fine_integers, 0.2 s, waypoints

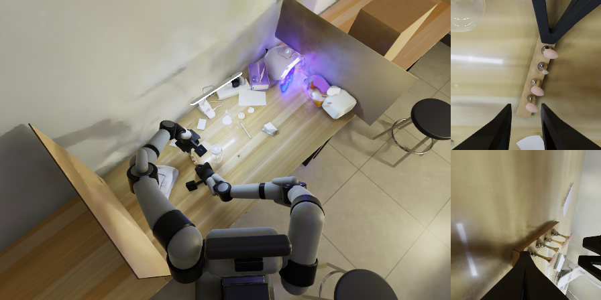R 419 162 15, 68 50 -54, 43 32 84, 0. L 486 191 62, -9 -9 -99, -70 72 0, 28. Camera -39 50 1174, 42 -2 -91, -4 -100 0
41913,16213,1493,10876,21679,11886,0,48593,19114,6155,11348,-28007,703,2755

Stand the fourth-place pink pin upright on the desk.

41726,15979,916,11005,21854,11661,0,48721,19004,5233,11402,-28037,884,2836
